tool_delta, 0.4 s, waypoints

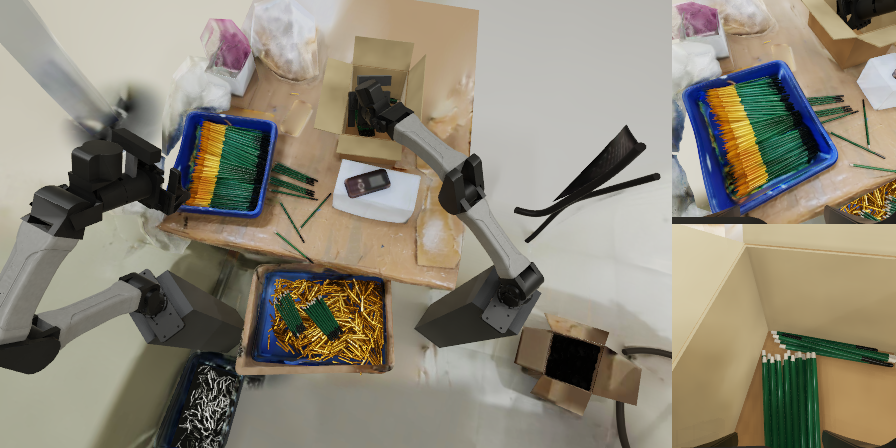R 94 956 727, -14 63 76, 99 9 11, 73. L -360 735 367, 39 66 64, 86 0 -52, 73. Camera 1000, 1 93 36, 100 -1 0

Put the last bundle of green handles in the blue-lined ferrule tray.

R494506504499498498501 L500500500500500500501
